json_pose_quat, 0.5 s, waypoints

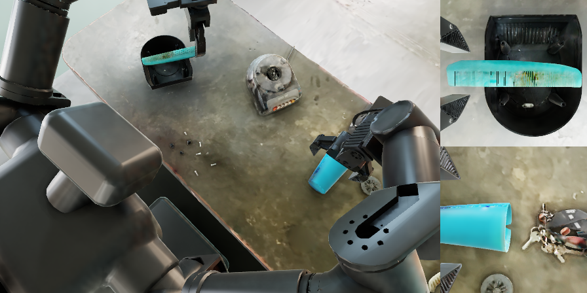R 485 -277 68, 9 0 -100, 10 -99 1, 103. L 492 264 84, -7 4 -100, 49 87 0, 59. Camera 94 -235 845, 26 26 -93, 70 -71 0
{"right": {"position": [0.485, -0.277, 0.068], "rotation": [0.001, 0.998, 0.051, 0.045], "gripper": 0.103}, "left": {"position": [0.492, 0.264, 0.084], "rotation": [0.039, -0.251, -0.967, -0.010], "gripper": 0.059}}

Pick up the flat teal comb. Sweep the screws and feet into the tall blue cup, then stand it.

{"right": {"position": [0.486, -0.279, 0.062], "rotation": [-0.002, 0.998, 0.043, 0.047]}, "left": {"position": [0.492, 0.264, 0.082], "rotation": [0.039, -0.250, -0.967, -0.010], "gripper": 0.058}}
